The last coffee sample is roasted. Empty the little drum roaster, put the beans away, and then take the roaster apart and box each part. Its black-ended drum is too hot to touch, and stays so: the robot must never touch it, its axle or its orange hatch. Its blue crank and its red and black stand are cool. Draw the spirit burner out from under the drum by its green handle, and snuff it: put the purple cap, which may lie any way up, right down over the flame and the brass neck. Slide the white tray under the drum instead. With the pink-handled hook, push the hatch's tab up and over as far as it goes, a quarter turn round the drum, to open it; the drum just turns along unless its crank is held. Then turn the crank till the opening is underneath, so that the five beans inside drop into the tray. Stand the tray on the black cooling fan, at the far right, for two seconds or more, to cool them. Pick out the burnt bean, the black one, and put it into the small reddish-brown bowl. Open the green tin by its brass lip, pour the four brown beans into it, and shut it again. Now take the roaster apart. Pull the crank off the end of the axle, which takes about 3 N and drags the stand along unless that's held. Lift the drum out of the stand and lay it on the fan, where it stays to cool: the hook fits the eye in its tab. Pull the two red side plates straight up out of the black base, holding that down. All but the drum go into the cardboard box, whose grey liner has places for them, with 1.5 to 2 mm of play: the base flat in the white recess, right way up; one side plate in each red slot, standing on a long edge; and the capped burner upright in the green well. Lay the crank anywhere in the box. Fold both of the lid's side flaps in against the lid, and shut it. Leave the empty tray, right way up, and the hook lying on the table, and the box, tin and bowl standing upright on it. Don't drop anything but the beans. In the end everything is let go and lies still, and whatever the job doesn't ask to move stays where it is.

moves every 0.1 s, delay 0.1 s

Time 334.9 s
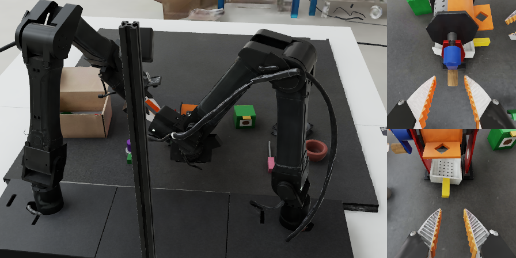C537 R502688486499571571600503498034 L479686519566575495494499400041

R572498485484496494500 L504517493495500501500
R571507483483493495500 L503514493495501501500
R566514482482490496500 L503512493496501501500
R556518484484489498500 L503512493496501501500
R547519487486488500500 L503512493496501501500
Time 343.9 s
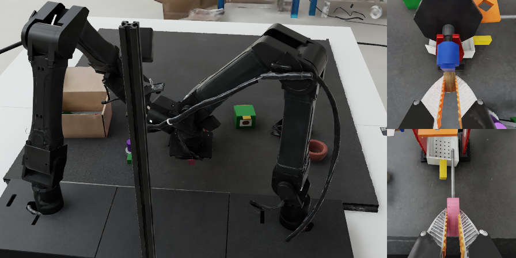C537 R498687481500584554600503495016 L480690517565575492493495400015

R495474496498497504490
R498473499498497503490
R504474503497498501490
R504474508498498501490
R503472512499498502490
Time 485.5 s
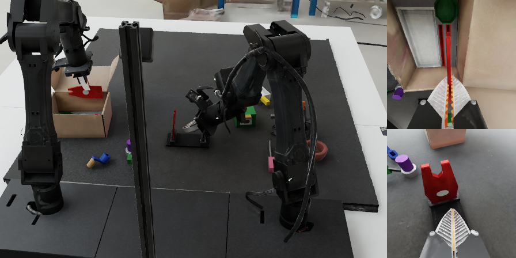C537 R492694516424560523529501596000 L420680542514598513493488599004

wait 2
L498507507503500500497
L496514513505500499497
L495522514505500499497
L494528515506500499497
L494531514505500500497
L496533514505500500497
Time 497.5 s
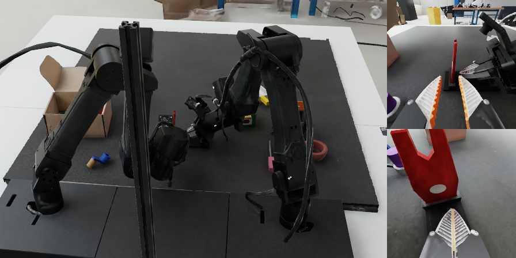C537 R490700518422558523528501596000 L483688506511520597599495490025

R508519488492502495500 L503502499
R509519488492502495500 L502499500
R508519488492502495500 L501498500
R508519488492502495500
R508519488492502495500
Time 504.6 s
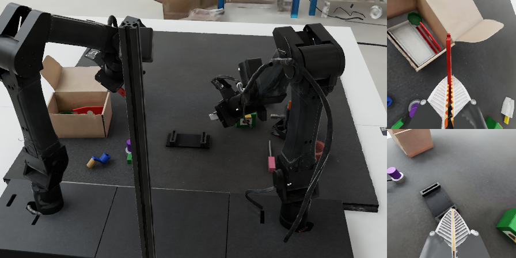C537 R516678512444563554570501571000 L439665530485582556544455578004

R576474471495551498500 L468521500460475466497
R574476469495549498500 L470514499462475465497
R564472474498542499500 L474512501467477467497
R556468479500537500500 L479512500471479469497
R536484480498524500500 L487529500479485477497
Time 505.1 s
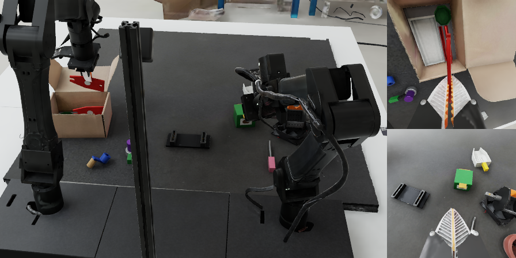C537 R541668504483566573597500522000 L421669537504597523501477597004

R518495482496513501500 L493544502486490484497
R506494489499506502500 L501541498491496491497
R502490495502502502500 L504533498496498494497
R500485499505501502500 L504521500498499495497
R499483501506500502500 L503514502499499495497
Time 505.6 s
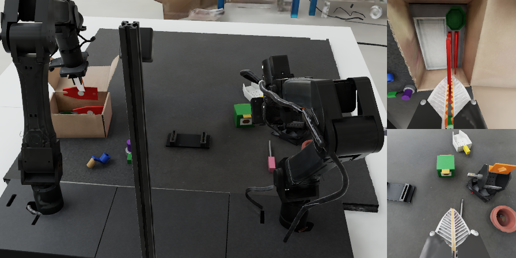C537 R546671499492572569599501510000 L418678536511598515493486599004

R499483502507500502500 L503509503499499495497
R498483503507499502500 L504509501498498495497
R498485503506499502500 L504510499497498495497
R498491502503499501500 L503510499497498495497
R499494502 L503510498497499496497
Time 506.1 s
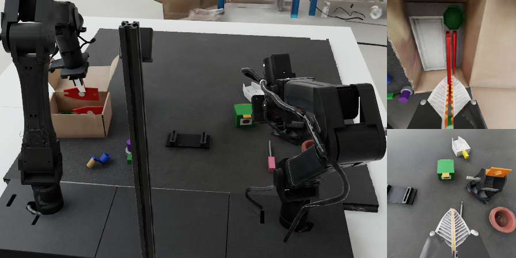C537 R546668499492569572599501510000 L418678537512598517493484598004

R499496502 L502510498496499497497
R498496502 L502508498497499498497
R499495502 L501505499
R499495502
R500496502
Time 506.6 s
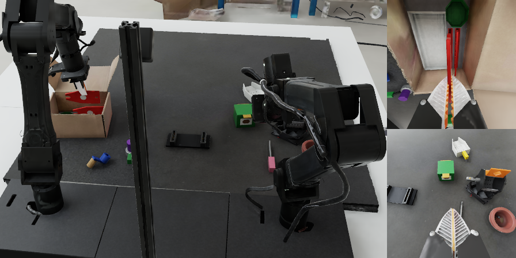C537 R546667499492569572599501510000 L419681537515598514491487599004

R500498501
hold
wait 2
L499505506502501501497
L499511513505503501497
L499518514505503501497
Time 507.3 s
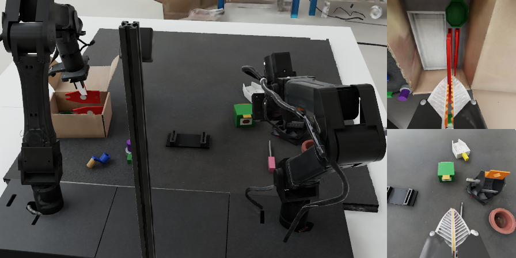C537 R546667499492568572599502510000 L419682538515598516491486599004

L498524513504503501497
L498524511504503501497
L498521510504503501497
L499518503502502501497
L499515497499501500497
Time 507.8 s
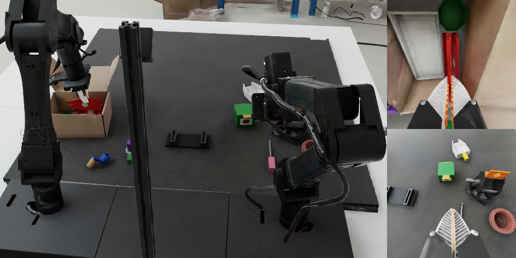C537 R546667499491568572599502510000 L419690540515597517491484598004

L499510496
L499506499
L500503501
L501502501
L501502501
L501502500
L501502500
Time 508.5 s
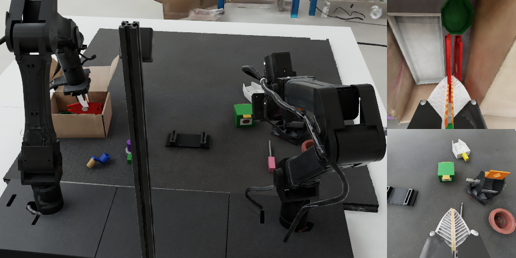C537 R546667499491568572599501510000 L418693539515598516491485598004

hold
hold
hold
hold
hold
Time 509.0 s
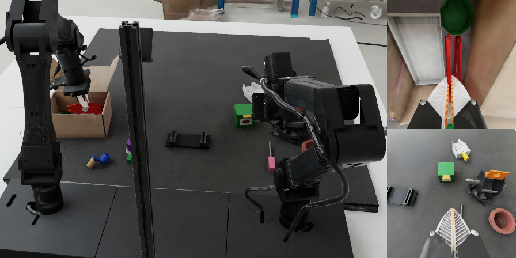C537 R546667499491568572599501510000 L418693539515598516492485599004

L501503499
L501507498498500500497
L501509498
L501510498497500500497
L509507498
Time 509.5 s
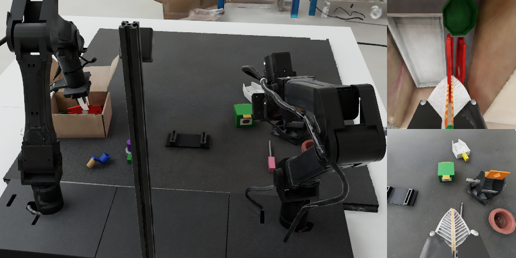C537 R546667499491568572599501510000 L418696538515598514492487599004

L517505499498500500497
L514503499
L510503499
L504501499
L502500499
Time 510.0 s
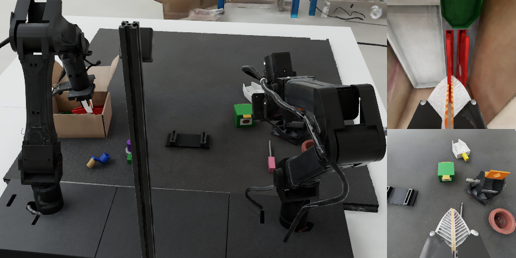C537 R546667499491568572599501510000 L421697538515598513494488599004

L502499499
L502499499
L502499499
L502499499
L502499499
L502499499
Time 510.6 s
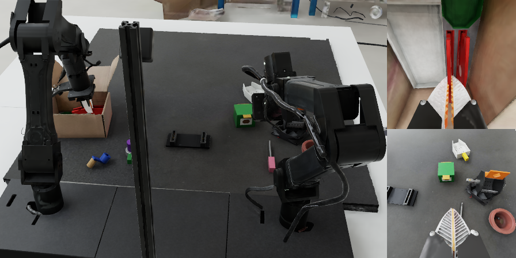C537 R546667499491568572599501510000 L421698538515598513492488599004

L502499499
L501499499
hold
hold
hold
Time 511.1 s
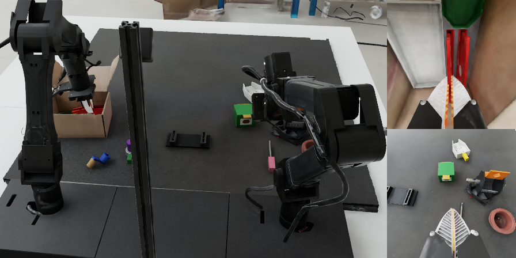C537 R546667499491568572599501510000 L421698538515598513492489599004

hold
L500499499500501500514
L500499499500501500507
hold
hold
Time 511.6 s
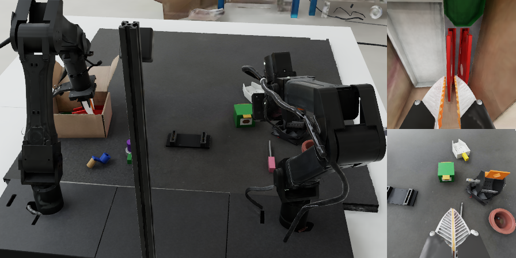C537 R546667499491568572599501510000 L422697537515598511492490599011

L498499502
L498499502
L498499502
L499499502
L499499502
L499499502
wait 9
L500496505
L500492508
L500496508
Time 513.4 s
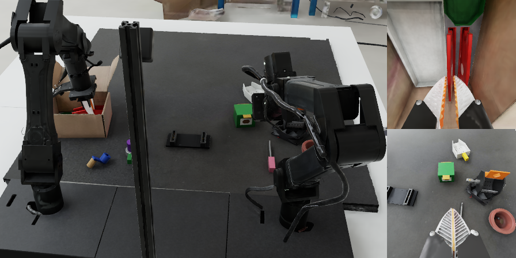C537 R546667499491568572599501510000 L422696539515598513493488599011

L500503504
L500508496497500500500
L500509495496500500500
L500487496499500500500
L500466497501500500500
L502452490500501501500
